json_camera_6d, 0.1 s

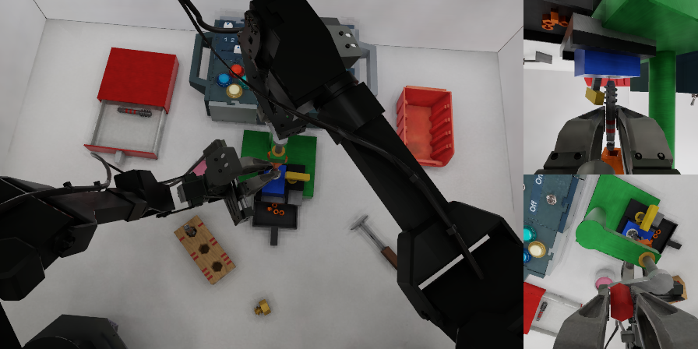R 10 -96 559, -1 30 95, 34 90 -28, 18. L 21 -8 705, 87 -23 42, -37 -89 27, 10. Camera 774, 1 -29 -96
{"right": {"position": [0.010, -0.096, 0.559], "rotation": [0.939, -0.325, 0.109, 0.343, 0.897, -0.280], "gripper": 0.018}, "left": {"position": [0.021, -0.008, 0.705], "rotation": [-0.315, 0.393, 0.864, -0.369, -0.889, 0.271], "gripper": 0.010}}

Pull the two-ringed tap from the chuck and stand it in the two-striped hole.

{"right": {"position": [0.010, -0.096, 0.559], "rotation": [0.939, -0.325, 0.108, 0.343, 0.897, -0.280], "gripper": 0.000}, "left": {"position": [0.019, -0.010, 0.706], "rotation": [-0.314, 0.391, 0.865, -0.374, -0.888, 0.266], "gripper": 0.000}}
